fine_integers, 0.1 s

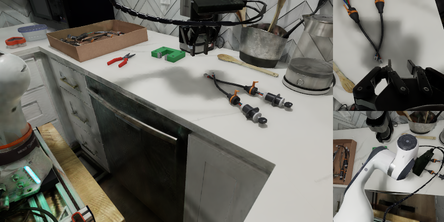R 609 -136 125, -1 -3 -100, -90 44 0, 42. Camera 37 -607 392, 54 61 -58, 75 -67 -2
60911,-13563,12499,16530,-26411,312,4166

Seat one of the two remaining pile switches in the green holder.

60253,-16241,11790,17244,-26244,-64,4143
